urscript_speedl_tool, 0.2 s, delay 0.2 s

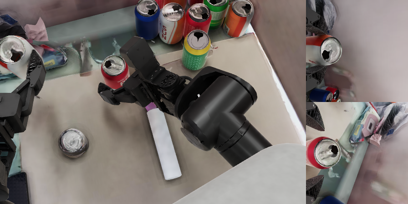R -95 803 381, -58 62 54, 68 0 73, 92. L -262 620 330, -1 25 97, 100 0 1, 62. Camera 885, 0 94 35, 100 0 0

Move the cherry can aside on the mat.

speedl(in_tool([0.000, 0.000, 0.000, 0.00, 0.00, 0.00]), a=5) # right
rq_move(109) # right
speedl(in_tool([0.000, 0.000, 0.000, 0.00, 0.00, 0.00]), a=5) # left
rq_move(197) # left
